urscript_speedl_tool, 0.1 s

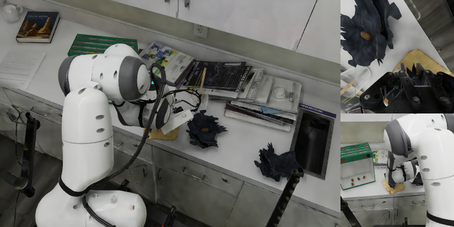R 12 1147 786, 21 97 15, -85 26 -46, 31. Camera 1227, 0 80 60, 100 0 0

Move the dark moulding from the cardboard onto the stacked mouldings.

speedl(in_tool([0.109, -0.183, -0.090, 0.03, -0.17, -0.62]), a=5)
rq_move(254)
